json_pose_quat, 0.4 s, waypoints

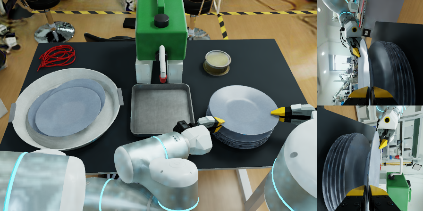R 620 -392 95, 23 93 -29, 14 26 95, 3. L 582 -197 99, 45 -85 -28, -22 20 -96, 3. Camera 57 38 845, 63 -2 -78, -2 -100 1
{"right": {"position": [0.620, -0.392, 0.095], "rotation": [0.051, 0.129, 0.792, 0.594], "gripper": 0.003}, "left": {"position": [0.582, -0.197, 0.099], "rotation": [0.117, -0.233, 0.765, -0.589], "gripper": 0.003}}

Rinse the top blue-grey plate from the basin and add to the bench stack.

{"right": {"position": [0.618, -0.390, 0.093], "rotation": [0.045, 0.130, 0.811, 0.569], "gripper": 0.024}, "left": {"position": [0.582, -0.195, 0.093], "rotation": [0.109, -0.245, 0.785, -0.558], "gripper": 0.024}}
